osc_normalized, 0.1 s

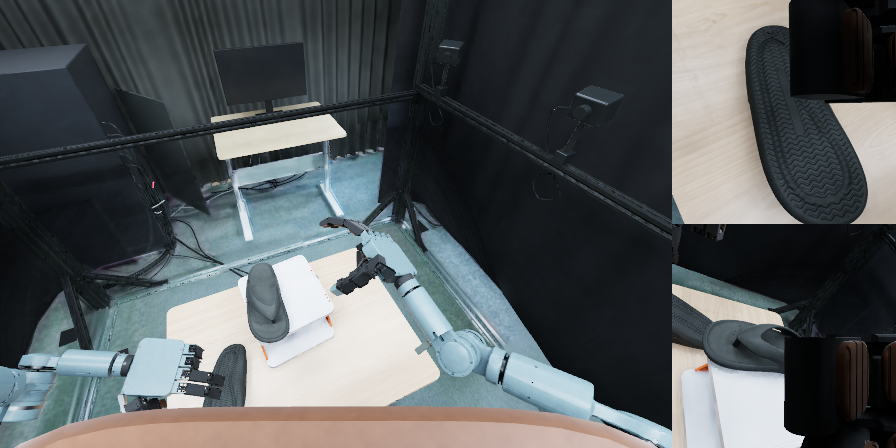R 461 -2 475, -14 74 -65, -99 -15 5, 137, tips -79 -44 123, -121 -197 98, -96 -210 93, -14 -82 61, 5 -92 53. L 284 356 229, 7 21 -98, 40 -90 -16, 99, tips -76 61 116, -97 172 112, -74 185 108, -12 82 60, 8 92 53. Base. Camera 59 -2 978, 73 0 -68, 0 -100 -1

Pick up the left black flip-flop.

[0.000, 0.000, 0.000, 0.000, 0.000, 0.000, -0.90, 0.000, 0.000, 0.000, 0.000, 0.000, 0.000, 0.000, 0.000, 0.000, 0.000, 0.000, 0.000, 0.000, 0.000, 0.000, 0.017, -0.002, -0.031, 0.000, 0.000, 0.000, -0.39, 0.000, 0.000, 0.000, 0.000, 0.000, 0.000, 0.000, 0.000, 0.000, 0.000, 0.000, 0.000, 0.000, 0.000, 0.000, 0.000, 0.000, 0.000]
